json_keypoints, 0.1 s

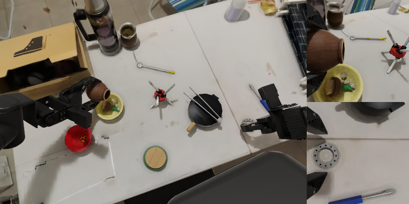R 206 -369 45, 19 0 -98, -1 -100 0, 75. L 512 168 113, 37 -65 -66, -59 38 -71, 80. Camera 166 63 862, 30 -10 -95, -32 -95 0
{"right": {"points": [183.9, -369.6, 162.4, 206.7, -321.9, 44.7, 206.0, -416.7, 44.4]}, "left": {"points": [467.1, 246.5, 192.6, 482.5, 187.2, 78.0, 541.1, 149.1, 148.8]}}

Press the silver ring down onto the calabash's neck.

{"right": {"points": [182.6, -368.0, 143.0, 202.9, -324.5, 24.6, 202.9, -412.5, 25.0]}, "left": {"points": [467.1, 246.3, 192.8, 494.6, 179.2, 92.8, 529.0, 156.8, 134.3]}}
